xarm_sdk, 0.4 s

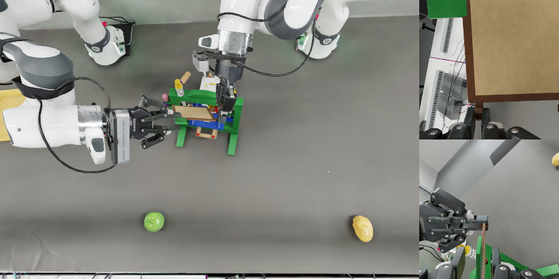R 574 -73 462, -22 87 -44, 72 -16 -67, 29. L 542 49 410, 72 -16 -68, -69 -22 -68, 9. Camera 827 39 1061, -32 -4 -95, 0 100 -4
right.set_servo_cartesian([573.8, -73.4, 462.2, -123.4, -36.3, 35.2])
right.set_gripper_position(289)
left.set_servo_cartesian([542.4, 48.5, 410.2, -134.6, -15.9, -87.6])
left.set_gripper_position(85)

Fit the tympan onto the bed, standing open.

right.set_servo_cartesian([572.9, -59.5, 457.9, -123.3, -36.3, 35.2])
right.set_gripper_position(294)
left.set_servo_cartesian([542.4, 48.6, 410.2, -134.6, -15.9, -87.6])
left.set_gripper_position(0)
